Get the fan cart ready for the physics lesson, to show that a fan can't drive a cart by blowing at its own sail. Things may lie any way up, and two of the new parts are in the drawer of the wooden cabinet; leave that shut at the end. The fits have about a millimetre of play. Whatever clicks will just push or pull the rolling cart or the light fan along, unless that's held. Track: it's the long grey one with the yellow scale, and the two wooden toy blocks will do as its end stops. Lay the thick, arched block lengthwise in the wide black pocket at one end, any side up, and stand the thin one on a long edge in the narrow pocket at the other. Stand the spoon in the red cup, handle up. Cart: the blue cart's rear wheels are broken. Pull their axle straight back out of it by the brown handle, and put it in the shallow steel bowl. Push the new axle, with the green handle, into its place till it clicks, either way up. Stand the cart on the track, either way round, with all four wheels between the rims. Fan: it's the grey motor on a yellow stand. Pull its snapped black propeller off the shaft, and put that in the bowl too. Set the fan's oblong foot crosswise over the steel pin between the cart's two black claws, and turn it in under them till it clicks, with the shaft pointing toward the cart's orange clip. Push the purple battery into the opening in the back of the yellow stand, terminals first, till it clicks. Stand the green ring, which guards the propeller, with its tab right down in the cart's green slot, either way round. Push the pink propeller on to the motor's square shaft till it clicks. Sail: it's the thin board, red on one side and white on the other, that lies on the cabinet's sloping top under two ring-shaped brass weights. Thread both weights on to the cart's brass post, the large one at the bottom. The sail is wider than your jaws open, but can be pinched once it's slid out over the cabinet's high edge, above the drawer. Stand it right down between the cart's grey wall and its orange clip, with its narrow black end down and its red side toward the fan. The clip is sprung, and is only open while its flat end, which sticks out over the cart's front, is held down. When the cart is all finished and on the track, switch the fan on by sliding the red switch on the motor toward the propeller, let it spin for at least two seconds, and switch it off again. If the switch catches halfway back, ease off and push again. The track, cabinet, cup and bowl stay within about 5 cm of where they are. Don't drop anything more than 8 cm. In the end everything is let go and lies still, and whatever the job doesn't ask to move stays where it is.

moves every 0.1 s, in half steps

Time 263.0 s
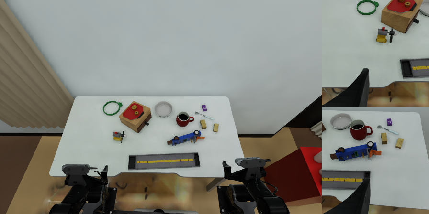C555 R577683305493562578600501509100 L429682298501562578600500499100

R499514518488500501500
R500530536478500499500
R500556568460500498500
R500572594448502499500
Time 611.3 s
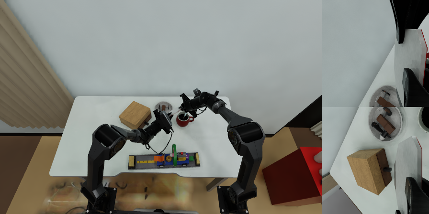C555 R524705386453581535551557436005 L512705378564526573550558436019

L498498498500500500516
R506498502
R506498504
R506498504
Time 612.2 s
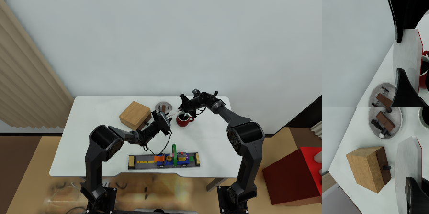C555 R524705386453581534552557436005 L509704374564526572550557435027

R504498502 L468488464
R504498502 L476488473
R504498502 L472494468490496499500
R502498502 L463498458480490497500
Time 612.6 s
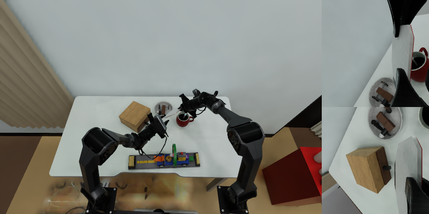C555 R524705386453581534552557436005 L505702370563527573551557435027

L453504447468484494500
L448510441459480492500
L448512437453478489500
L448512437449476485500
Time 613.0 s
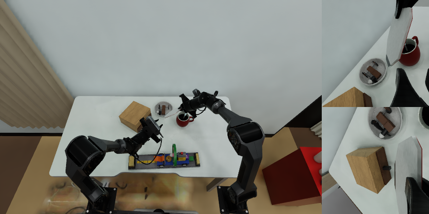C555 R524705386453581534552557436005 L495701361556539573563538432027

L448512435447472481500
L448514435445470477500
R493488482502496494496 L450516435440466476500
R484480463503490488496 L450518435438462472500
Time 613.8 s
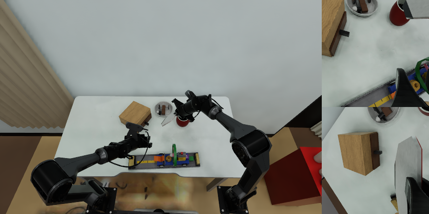C555 R517696372460586532568552448005 L480705343543568559589477461027

R459464382510464459496 L482548471422448475500
R461474388509464457496 L489552479420448477500
R464500398509464457496 L493562484419448479500
R468524406509464457496 L495568486419450481500
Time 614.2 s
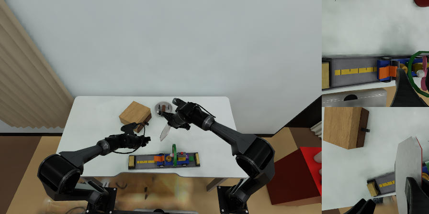C555 R508691351474592529589534469005 L476714339539586534589455511027

R471554420512464459496 L501570488419450481500
R475580425512462459496 L503572490417450481500
R478610433512462459496 L505574490417450481473
R476626437512462459496 L505574490417448481473
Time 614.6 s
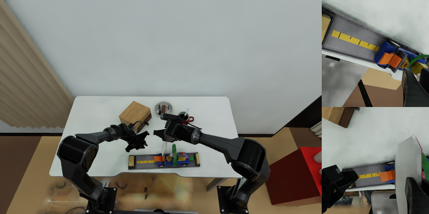C555 R504703338489595530599514491005 L476726339542591506573462557007

R479626451510468467496 L507574488419450481488
R482620461510472473496 L509574487421452481500
R489578479507482484496 L523570481427462482500
R493540490504490492496 L537566476435472484500
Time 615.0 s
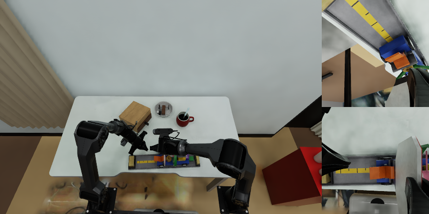C555 R502719332497595532600502504005 L477737337551585484553484583000

R498516498502494496496 L562554462455484487500
R500510498 L581544453473492490500
R500510498 L577530455488498493500
R500510498 L562524464494500496500
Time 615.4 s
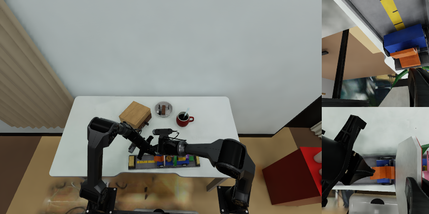C555 R502719332497594533600501504005 L489745332558577473544498590000

R500510498 L533518476
R500510498 L515514481
R500508498 L503510484
R502504498 L501508484
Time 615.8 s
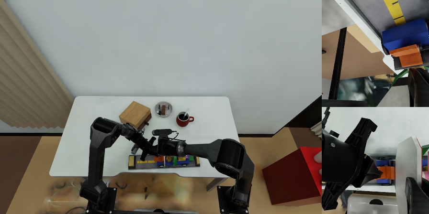C555 R502720332498594533600500505005 L491746331558577474543498590000

R502502500 L501508484498506500500
L501508484498506500500
L501508484498506500500
L501508484
L501508484
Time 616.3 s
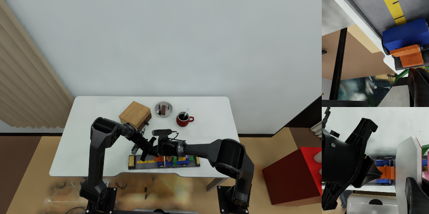C555 R502720332498594533600500506005 L492746331558577473544498590000

L499508486
L499506490
L500502494
L500500496
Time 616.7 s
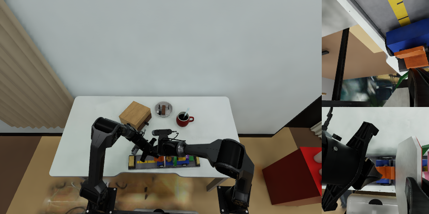C555 R502720332498594533600500506005 L492747330557577472545499589000

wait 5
L500506496
L498512496
L498518496
L496520498
L496520500
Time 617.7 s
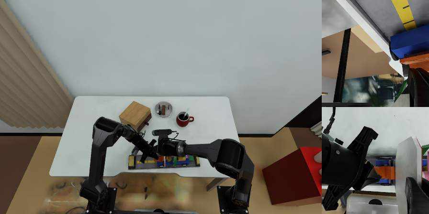C555 R502720332498594533600500506005 L491749328557577471546499589000

L494520502
L492520504
L490520507
L490518505
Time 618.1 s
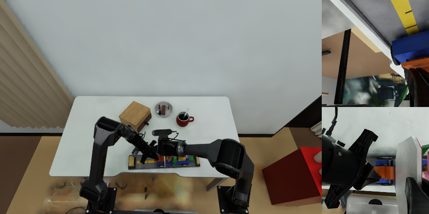C555 R502720332498594533600500506005 L491751328558576471547499588000

L490520505
L490522505
L490520505
L492516506
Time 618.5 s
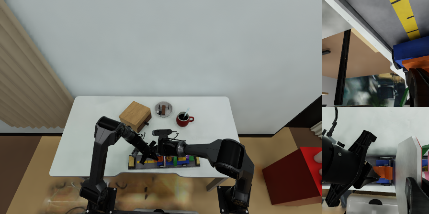C555 R502720332498594533600500506005 L491753328558576471546499589000

L492514506
L492512506
L492512506
L492512506
L490512507
L490512507
L492512506
L492512506
L492512506
L492512506
L492512506
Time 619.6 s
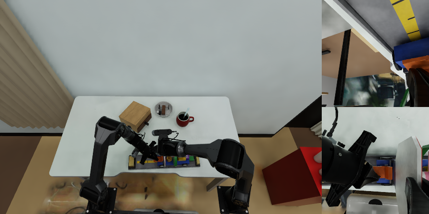C555 R502720332498594533600500506005 L491753328558576471546499589000

L492510506
L494508506
L496504506
L496504506
L496504506
L496504506
L496502506
L496502506
L496502506
L496502506
L496502506
L498502506
L498502506
R500506500 L498500504
R498512500 L498500504
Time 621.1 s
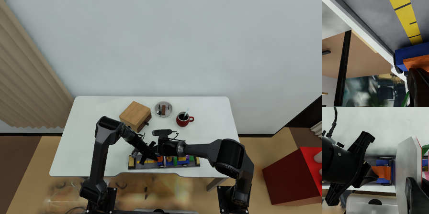C555 R502721332498594533600500506005 L490754328558576470546500589000

R498516500 L498500504
R498510500 L498500504
R498504500 L498500504
L498500504
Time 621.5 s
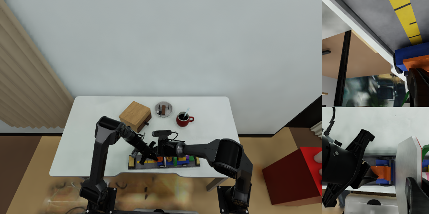C555 R502722332499594533600499507005 L490754328558576471546500589000

hold
hold
hold
hold
hold
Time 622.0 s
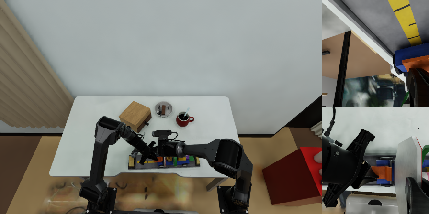C555 R502723332498594533600500506005 L490754328558576471546499589000

hold
R498500500
R498502500
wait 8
R500502502502502500496
R500508502
R500510500
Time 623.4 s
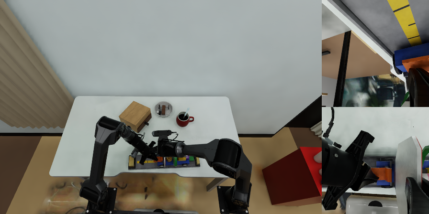C555 R502723332498594534600500505005 L490754328558576471546499589000

R500512498
R502514496
R504516496
R506516496
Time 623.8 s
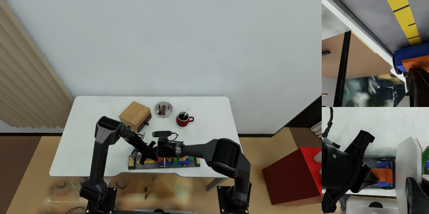C555 R502725332498594534600500505005 L490754328558576471546499589000

R506516496
R506518498
R504520498
R504516498
